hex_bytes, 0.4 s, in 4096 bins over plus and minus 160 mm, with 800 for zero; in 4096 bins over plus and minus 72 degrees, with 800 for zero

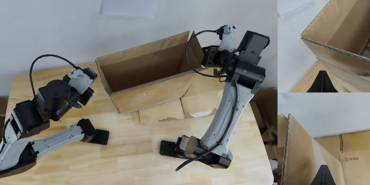R 240 577 389, -30 59 75, 95 29 15, 0. L -166 589 288, 41 42 81, 77 30 -56, 0. Camera 970, 0 93 36, 100 0 0

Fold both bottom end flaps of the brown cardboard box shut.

79663E88B76A72A75BFFF8BF8B193D6FB85C884FFF
